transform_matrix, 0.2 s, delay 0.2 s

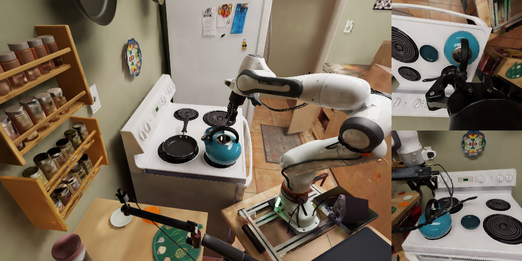R 342 194 249, 13 23 -97, -88 47 0, 62. Camera -442 732 847, 74 -34 -58, -41 -91 0
matrix: -0.457 -0.880 0.125 0.342 -0.851 0.474 0.225 0.194 -0.258 -0.004 -0.966 0.249; gripper: 0.062

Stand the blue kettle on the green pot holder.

matrix: -0.457 -0.881 0.124 0.344 -0.850 0.474 0.229 0.197 -0.260 -0.001 -0.966 0.239; gripper: 0.063
